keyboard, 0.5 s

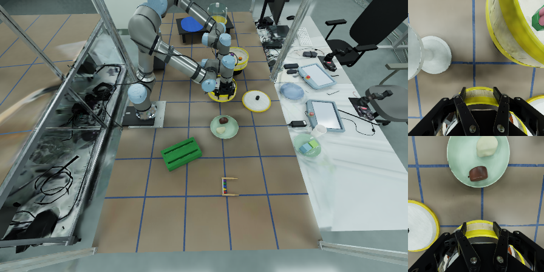R 134 901 825, 0 100 0, -100 0 -2, 72. L 129 904 1056, -1 100 2, 100 1 2, 71. Camera 998, -1 87 49, 100 1 0

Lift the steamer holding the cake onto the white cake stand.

R> a19 r28 w23 x1 L> a18 r29 w22 x1
